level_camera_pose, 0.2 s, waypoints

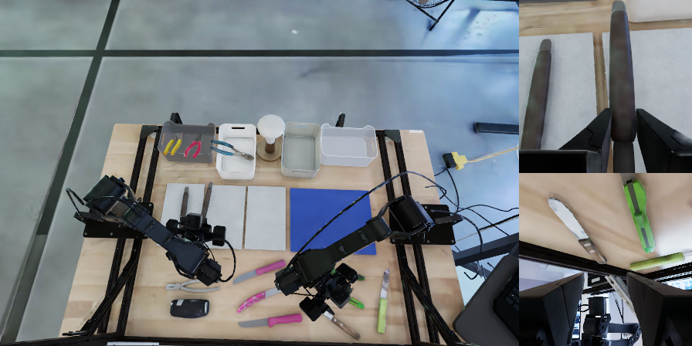R 224 959 31, 47 71 -53, 77 -3 64, 44. L -186 960 284, 9 64 76, 99 2 -13, 17. Camera 1024, 0 90 43, 100 0 0
R556740258547571447577497564044 L453740321509564576599502487017

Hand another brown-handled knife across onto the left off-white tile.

R558742251551571451570498571045 L448741321506564576600501491000
